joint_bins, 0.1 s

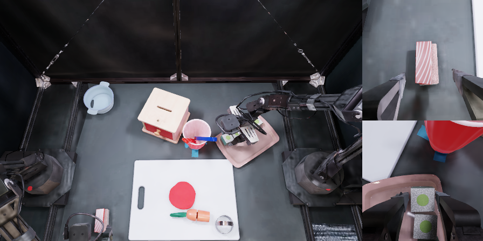R joints -45 2 48 47 37 -106, 145 -184 36, -19 45 -87, 91 41 1, 36. L joints -53 23 15 21 93 -157, -178 249 71, 70 8 -71, 10 -99 0, 59. Camera -230 -25 937, 45 2 -89, 0 -100 -2

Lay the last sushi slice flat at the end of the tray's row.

128 128 128 128 128 128 0 128 128 128 128 128 128 254
